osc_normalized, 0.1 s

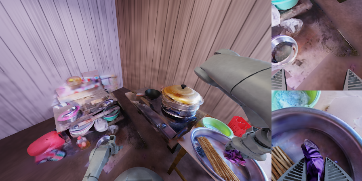R 271 -582 89, 20 -23 -95, -76 -65 0, 36. L 425 225 -185, 48 0 -88, 0 -100 0, 119. Base. Camera 48 26 674, 87 0 -50, 0 -100 -1

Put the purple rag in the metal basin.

[-0.001, 0.002, -0.006, 0.000, 0.000, 0.000, 0.73, 0.000, 0.000, 0.000, 0.000, 0.000, 0.000, -1.00, 0.000, 0.000, 0.000]
